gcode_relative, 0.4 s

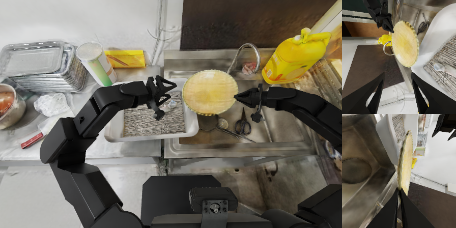R 458 -194 222, 37 78 -50, 21 45 87, 5. L 444 87 289, 38 -85 -38, -16 34 -93, 60. Camera 128 90 750, 43 -1 -90, -1 -100 1

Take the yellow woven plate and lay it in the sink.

T1 G91 G1 X8.4 Y-38.3 Z-26.9 A-1.1 B0.6 C2.8 S0.0
T2 G91 G1 X-2.2 Y11.8 Z37.2 A-0.2 B-0.3 C0.3 S59.9
